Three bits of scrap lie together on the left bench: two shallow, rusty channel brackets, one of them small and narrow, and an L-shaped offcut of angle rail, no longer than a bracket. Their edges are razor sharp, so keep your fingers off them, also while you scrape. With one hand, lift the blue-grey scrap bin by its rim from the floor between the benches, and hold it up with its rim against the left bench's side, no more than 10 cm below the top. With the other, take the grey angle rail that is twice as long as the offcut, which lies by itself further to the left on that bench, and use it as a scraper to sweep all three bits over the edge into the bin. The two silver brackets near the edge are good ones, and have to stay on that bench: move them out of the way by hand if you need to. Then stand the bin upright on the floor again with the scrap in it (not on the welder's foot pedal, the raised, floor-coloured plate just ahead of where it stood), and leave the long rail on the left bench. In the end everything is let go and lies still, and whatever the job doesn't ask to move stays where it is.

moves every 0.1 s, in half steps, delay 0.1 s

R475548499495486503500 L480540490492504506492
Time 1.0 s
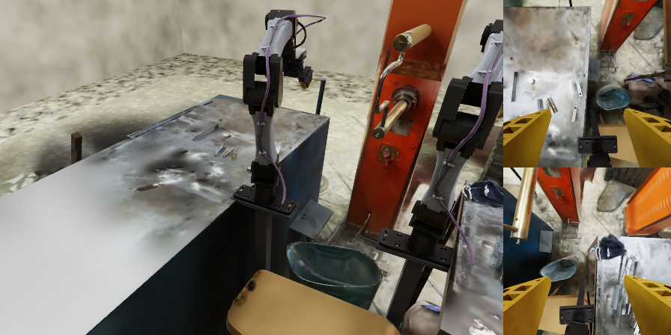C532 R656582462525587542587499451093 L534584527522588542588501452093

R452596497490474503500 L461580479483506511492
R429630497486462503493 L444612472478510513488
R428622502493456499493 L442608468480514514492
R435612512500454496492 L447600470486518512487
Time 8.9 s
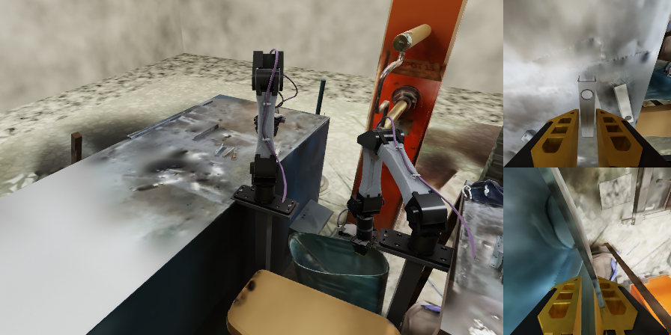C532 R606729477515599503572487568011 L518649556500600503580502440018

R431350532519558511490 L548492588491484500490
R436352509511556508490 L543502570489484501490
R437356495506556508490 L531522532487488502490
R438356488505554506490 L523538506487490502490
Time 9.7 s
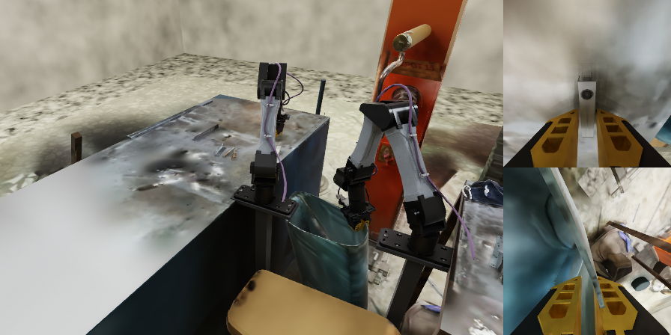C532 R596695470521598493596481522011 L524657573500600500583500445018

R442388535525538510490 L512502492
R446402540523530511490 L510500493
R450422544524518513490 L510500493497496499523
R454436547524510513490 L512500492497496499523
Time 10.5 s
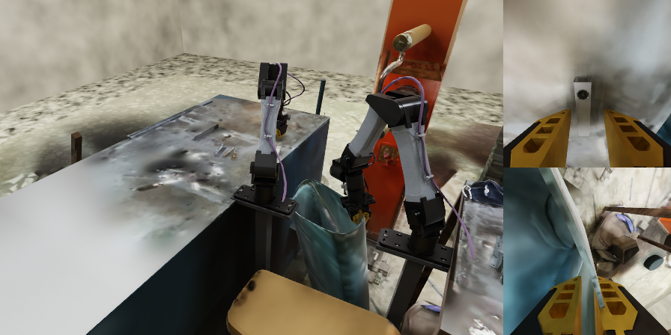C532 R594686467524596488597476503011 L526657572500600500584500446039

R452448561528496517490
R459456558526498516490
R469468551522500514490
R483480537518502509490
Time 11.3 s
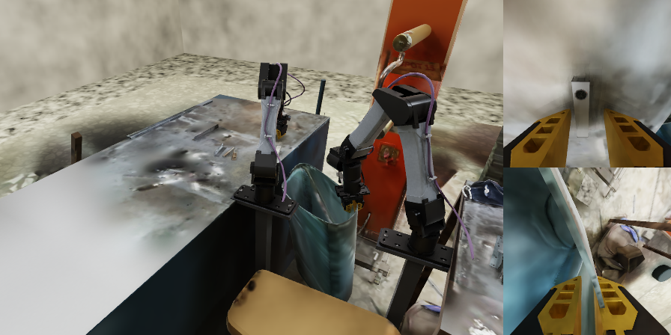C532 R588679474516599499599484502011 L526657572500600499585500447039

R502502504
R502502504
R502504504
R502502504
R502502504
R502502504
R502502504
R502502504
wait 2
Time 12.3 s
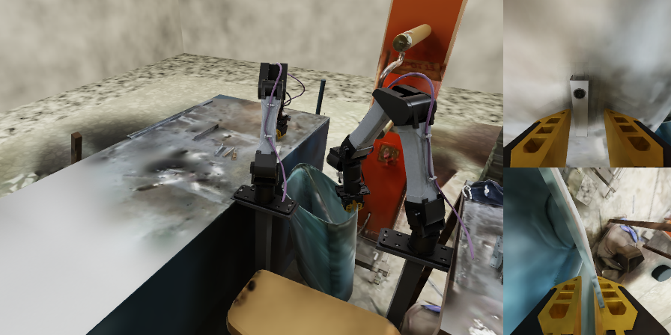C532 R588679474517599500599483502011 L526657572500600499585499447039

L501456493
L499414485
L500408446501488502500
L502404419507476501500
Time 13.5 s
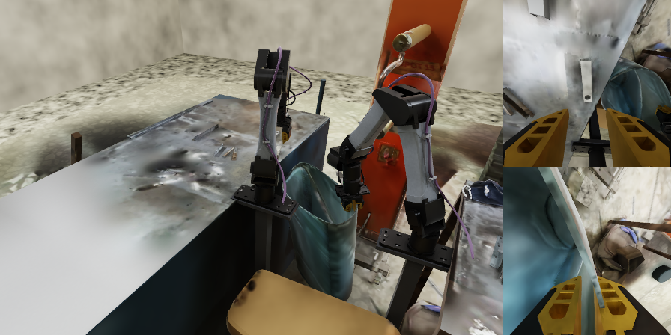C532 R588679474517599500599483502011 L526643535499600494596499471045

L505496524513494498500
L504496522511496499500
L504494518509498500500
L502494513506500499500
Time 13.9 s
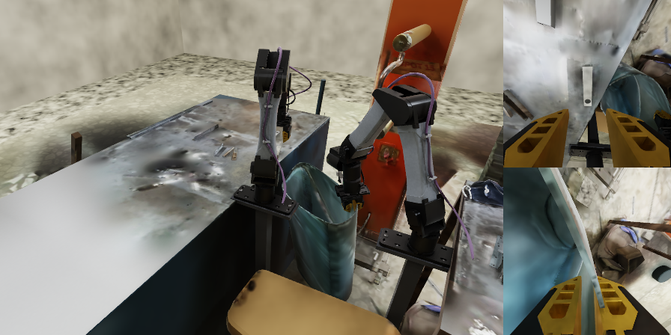C532 R588679474517599500599483502011 L526643536499600497596500473045

L502494508
L499494507
L500494504
L499494503
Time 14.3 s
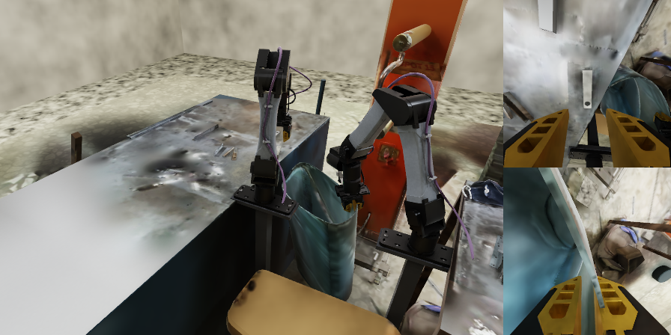C532 R588680474517599500599483502011 L526643537500600498596500473045

L499496503
L499494503
L499496503
L499496503
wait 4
R497502499 L500530500
R495502503500498500490 L499560498
R491500504 L499580494
R490498507500496500490 L497590486
R487496509 L498578492
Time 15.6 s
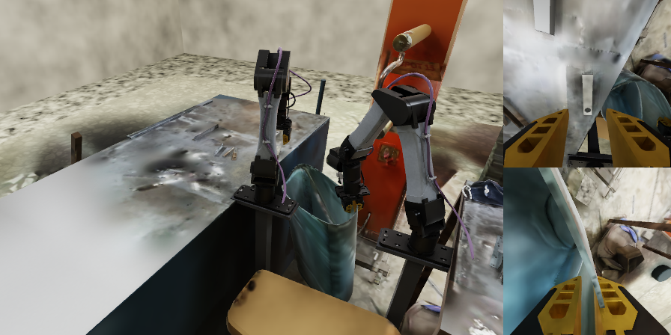C532 R588680474517599499599483502011 L526648537500600501596500473045

R482496513503494501490 L498570492
R480494514503494501490 L497558490493502504500
R483494515503494501490 L497548486490502503500
R485492514503494501490 L497542484490502503500
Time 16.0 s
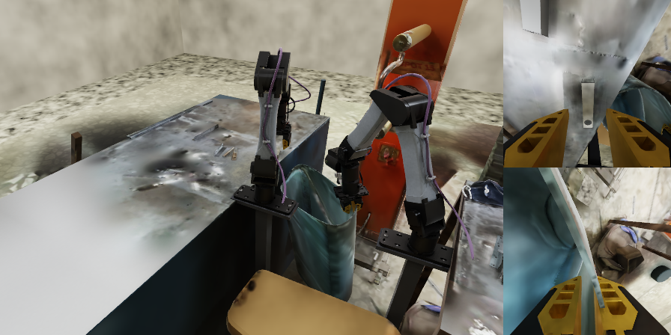C532 R587681474517599500598483503011 L527652539501600503596500473045

R486494513501494502490 L497542479488502503500
R486494512501494502490 L496542478488502503500
R485494510500494500490 L495540476487502504500
R487494509500494500490 L497534479488502503460
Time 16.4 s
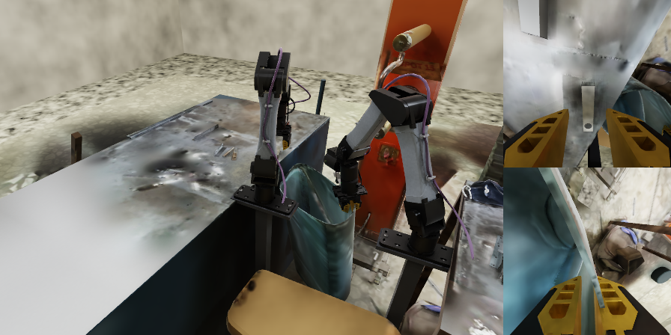C532 R586681475517599500599483504011 L526655538501600502596500473045

R487492506500494500490 L498520487492502502460
R491492504 L500506496498500501475
R493492504 L500504496498500501483
R493492504 L500504496498500501483
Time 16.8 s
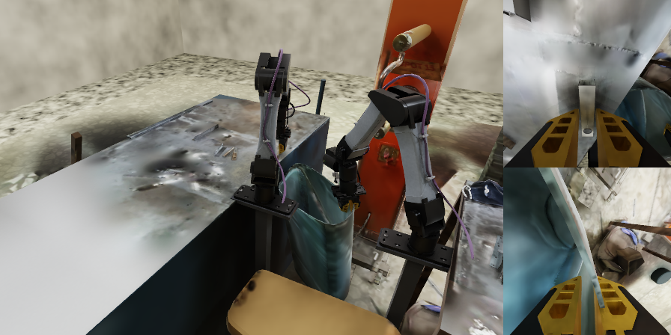C532 R586681476517599501599483504011 L526657537500600500596500473018

R495492503 L500504496498500501483
R496494502 L500504496
R500496500 L501504497
R501498497 L500504496
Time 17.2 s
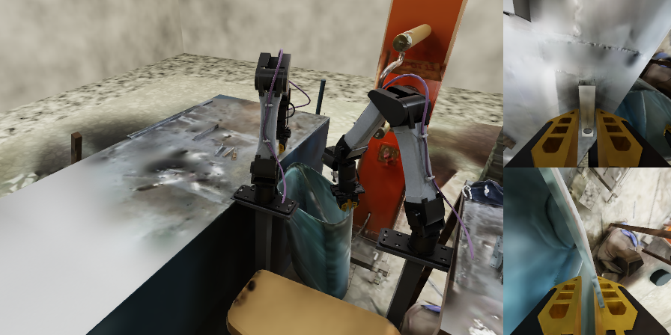C532 R585680477516599501598483506011 L526657537500600500596500473018

L501504497
L498504496
L498504496
L498504496
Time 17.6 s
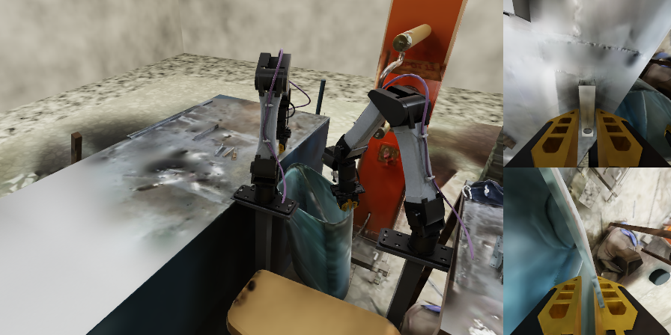C532 R585680476517599501598483506011 L526657537499600500596500473018

L498504496
L498504496
L498504496
L498504496
L498504496
L498504496
R498500501 L505462511
R496498502 L512422525
R495500504 L531420567
R494500505 L544428603
R494500505 L547458609
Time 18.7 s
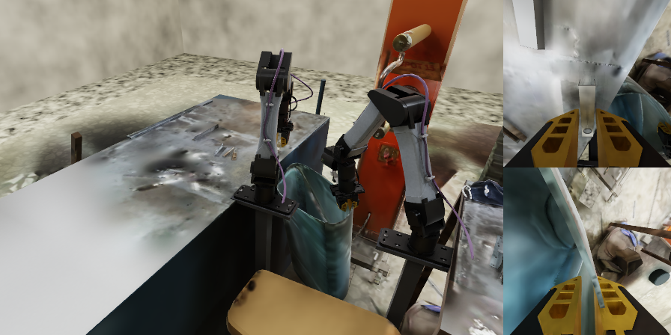C532 R585680476517599501598483507011 L531649548500600502596501470018

R491502509 L541478593494494501490
R491502509 L532492574494494501490
R491504509 L526498563496494500490
R491504509 L515510535497494499490
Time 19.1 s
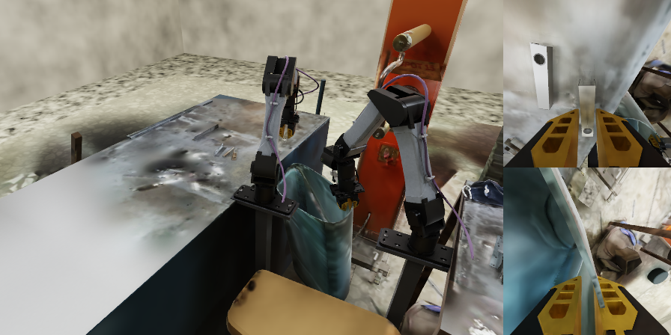C532 R585679476518598500598482507011 L538653563499600500595501470018

R491504509 L506518517498494501490
R491504509 L501510506500494500490
R491504509 L501506511504494498490
R491502509 L501502511504494498490
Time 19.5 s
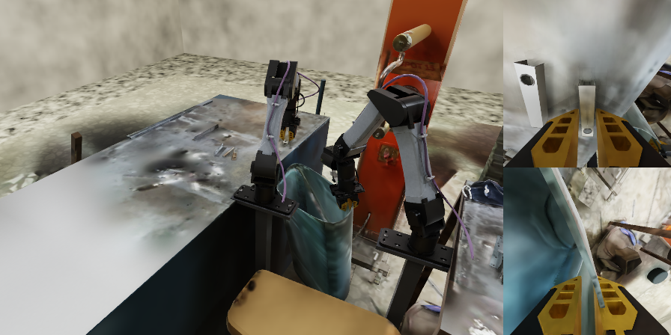C532 R585680476518598499598482507011 L539657564499600498595500470018

R491500509 L500502509504494498490
R492500511 L498502505
R494500510 L500502504
R494498510 L499502503500494500523
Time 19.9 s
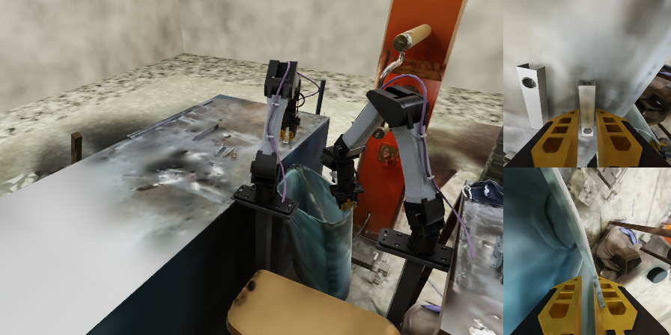C532 R584680476518598499598482507011 L539657565499600499595500470018

R494498510 L498502501500494500523
R494498510 L498500501500494500520
R494498510 L500494504
R494498510 L499490507
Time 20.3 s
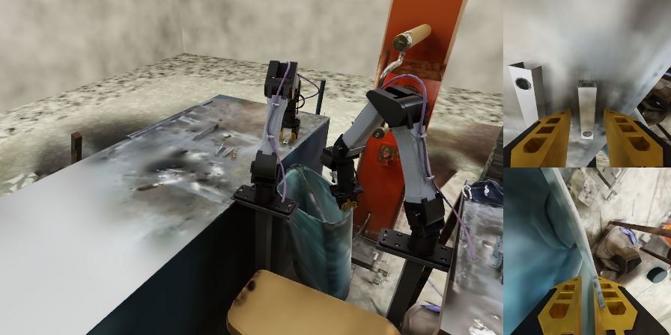C532 R584680476518598499598482507011 L539658564499600498596501472039

R494498510 L499490507
R494498510 L499490507
R494498510 L501490506
R494498510 L499490507
R493498508 L501490506
R493498508 L499490507
R494498510 L499490507
R494498510 L499490507
R495498507 L499490507
R495498507 L501490506
R495498507 L499490507
R495498507 L501492506
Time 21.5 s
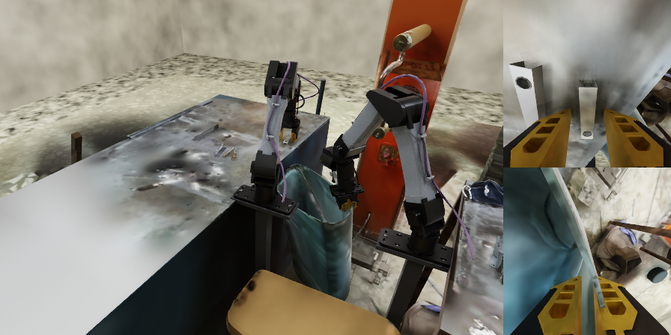C532 R584680476518598499598482507011 L539658564499600498596501472040

R493498508 L501492506
R495498507 L503492505
R495498507 L487444509504502498500
R495498507 L471398510505504497500
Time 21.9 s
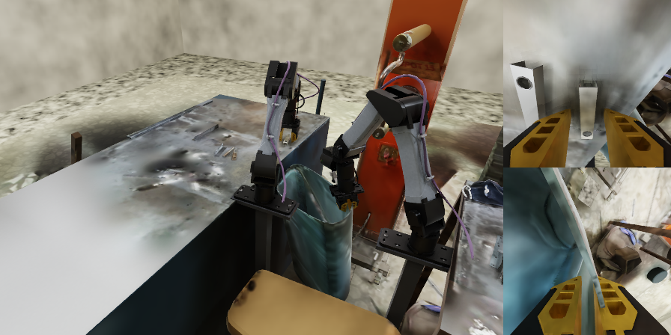C532 R584680476518598499598482507011 L539657565499600499596501473040

R495498507 L423396511511510495500
R495498507 L374414506514514493500
R494498510 L340434500519518493500
R493498508 L335450503521524492500
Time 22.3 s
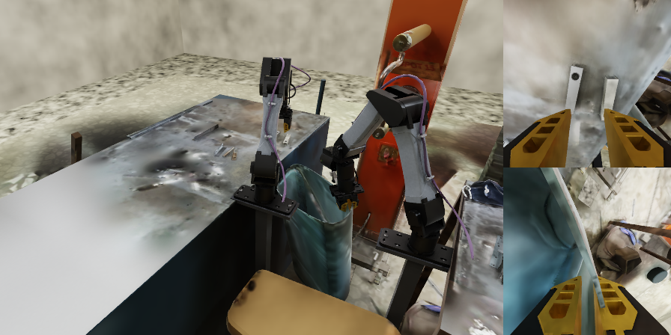C532 R584680476518598499598482507011 L522646569501600504596500473040

R495498507 L349460514527530491500
R495498507 L360464524530534490500
R495498507 L364462527533536490500
R494498510 L363458529535536490500
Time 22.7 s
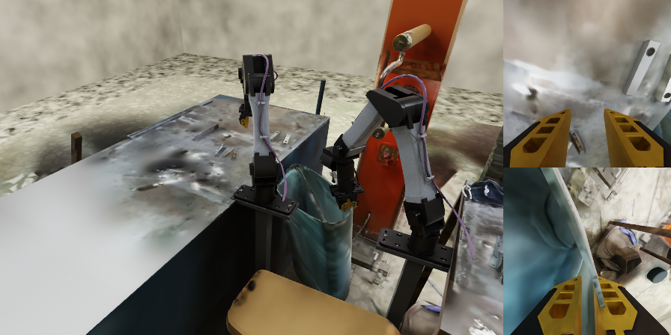C532 R584680476518598499598482507011 L495645570506599512595498468040

R493498508 L363454534538536490500
R495498507 L360454542539536490500
R495498507 L362472541535536490500
R494498510 L366492532528536489500
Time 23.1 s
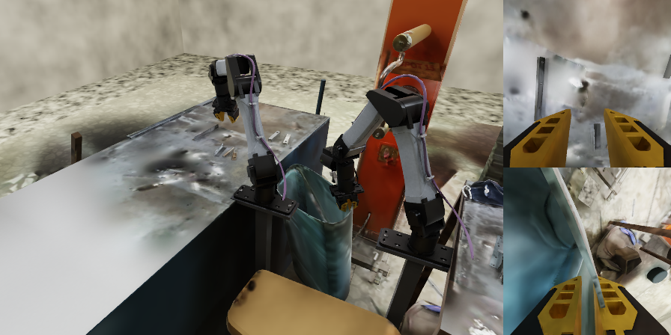C532 R584680476518598499598482507011 L468637576510595530592504460040

R495498507 L372498520522536487500
R495498507 L376494516522536485500
R495498507 L430492503515530486500
R495498507 L490502485504524485500
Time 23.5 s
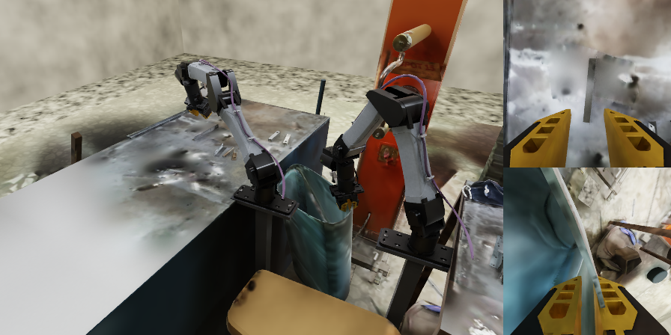C532 R584680476518598499598482507011 L439635583511589544587513453040

R495498507 L540510467491520482500
R493498508 L548498490497518486500
R495498507 L535498498502514490500
R495498507 L526498498500512491500
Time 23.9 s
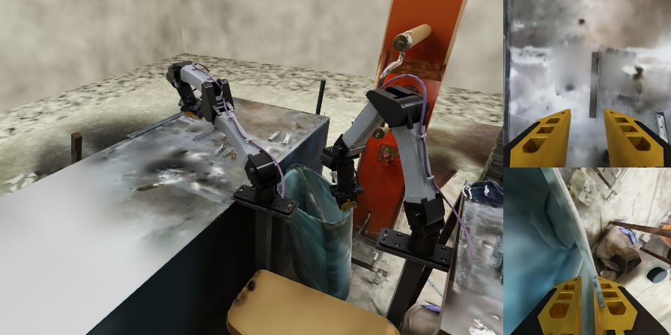C532 R584680476518598499598482507011 L442637579518590540585506448040

R495498507 L519496497501508493500
R495498507 L512490501503504496500
R495498507 L508504498
R494498510 L504510498
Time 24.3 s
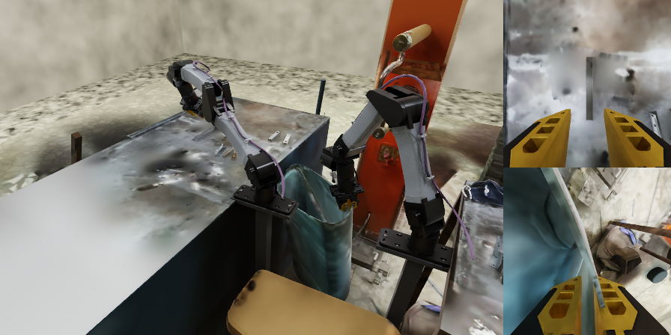C532 R584680476518598499598482507011 L445636579522589540584504445040

R495498507 L500506500
R495498507 L495492504
R495498507 L495492504
R495498507 L494488505504500505500
